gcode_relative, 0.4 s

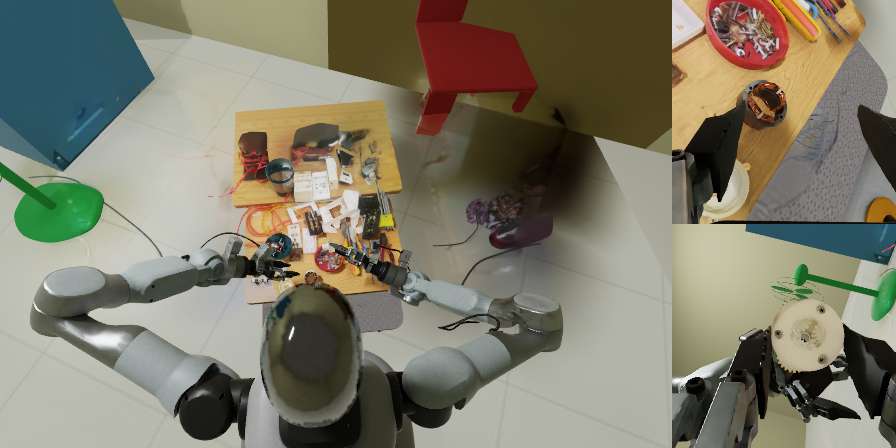R 438 -39 230, 45 88 15, 26 3 -97, 40. L 399 99 134, 14 -78 -61, -68 -52 52, 67. Camera -19 -21 1247, 47 -3 -88, -4 -100 1

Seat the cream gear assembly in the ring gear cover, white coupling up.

T1 G91 G1 X0.0 Y0.0 Z0.0 A0.0 B0.0 C0.0 S28.7
T2 G91 G1 X8.0 Y-11.6 Z29.5 A-14.2 B3.2 C5.0 S67.7
